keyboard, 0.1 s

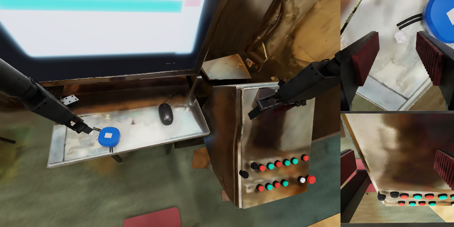R 352 391 236, -3 100 4, 98 2 19, 86. L -260 482 211, 9 99 10, 78 -1 -62, 44. Camera 544, 8 86 50, 100 -10 0

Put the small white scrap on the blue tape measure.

L> f1 q1 z2
